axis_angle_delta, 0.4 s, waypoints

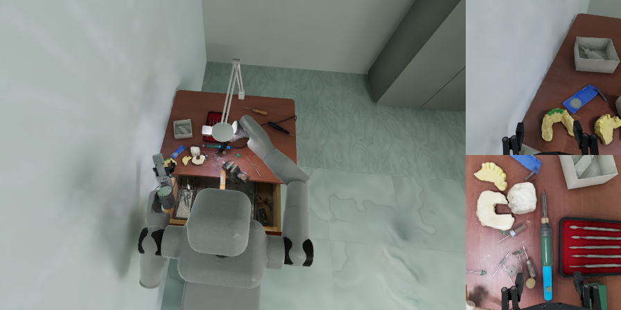R 550 68 89, 21 43 -88, 97 -1 23, 68. L 407 340 71, 81 32 -49, 36 -93 0, 69. Camera -112 -17 1239, 46 1 -89, 7 -100 2

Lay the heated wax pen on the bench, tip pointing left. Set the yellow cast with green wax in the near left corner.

done
